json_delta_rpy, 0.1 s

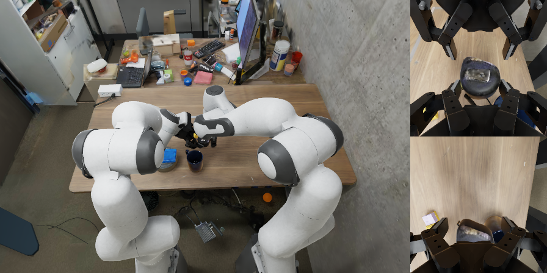R 487 -17 173, 0 1 -100, -100 0 0, 85. L 487 42 162, 0 -70 -71, -100 0 0, 60. Camera -185 45 1152, 57 -2 -82, -5 -100 -1

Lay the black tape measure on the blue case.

{"right": {"position": {"x": 0.5, "y": -0.3, "z": 0.1}, "grip": 0.99}, "left": {"position": {"x": -0.4, "y": 14.1, "z": 0.2}, "grip": 0.24}}
